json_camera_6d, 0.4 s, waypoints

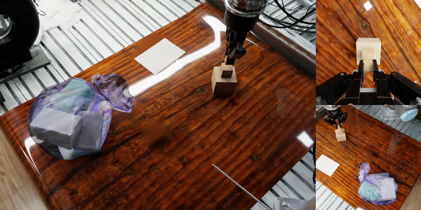R 190 -126 846, -1 59 81, 0 -81 59, 18. Camera 733, 1 -59 -81
{"arm": {"position": [0.190, -0.126, 0.846], "rotation": [-1.000, -0.006, -0.012, -0.002, -0.808, 0.590], "gripper": 0.018}}

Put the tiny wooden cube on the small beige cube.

{"arm": {"position": [0.190, -0.118, 0.857], "rotation": [-1.000, -0.005, -0.012, -0.002, -0.808, 0.589], "gripper": 0.000}}
